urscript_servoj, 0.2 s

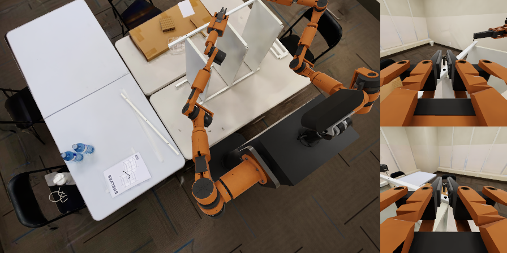R joints 145 -75 -43 -66 42 86 -65, 736 -498 560, 88 42 -22, 43 -90 -1, 10. L joints -144 -116 148 -43 -15 17 -19, 740 -247 560, 60 -76 -22, -78 -62 1, 10. Camera 106 378 1400, 21 -13 -97, -54 -84 0
servoj([2.5281, -1.3160, -0.7545, -1.1598, 0.7274, 1.4980, -1.1371]) # right
rq_move(221) # right
servoj([-2.5088, -2.0193, 2.5751, -0.7569, -0.2700, 0.2947, -0.3262]) # left
rq_move(221) # left

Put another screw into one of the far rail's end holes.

rq_move(239) # right
servoj([-2.4991, -2.0187, 2.5954, -0.7559, -0.2161, 0.2815, -0.3852]) # left
rq_move(239) # left
